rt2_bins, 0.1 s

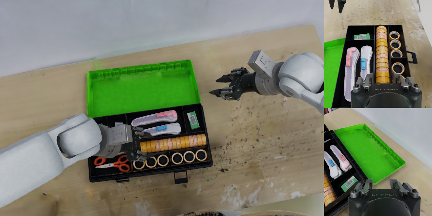R 442 -189 180, 37 46 -81, 75 -66 -3, 41. L 320 25 123, 1 -57 -82, -99 8 -8, 47. Camera 86 51 1118, 33 -7 -94, -22 -98 0

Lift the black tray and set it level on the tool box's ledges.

0 138 131 121 127 130 104 166 128 128 125 130 131 128 248
